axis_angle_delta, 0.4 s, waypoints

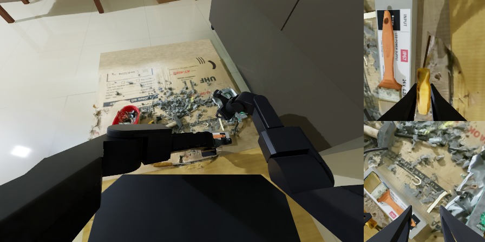R 617 -161 142, 27 32 -91, 76 -65 0, 42. L 463 -100 58, 20 -21 -96, -98 -12 -17, 20. Base. Camera 220 26 745, 50 1 -86, 0 -100 -1

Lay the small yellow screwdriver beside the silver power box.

right position: 0.0 0.0 0.0; rotation: -0.30 -0.90 0.33 0.1; gripper: 4.2
left position: 0.1 0.7 -3.0; rotation: 0.88 0.44 -0.19 1.2; gripper: 0.8
base: 0.0 0.0 0.0
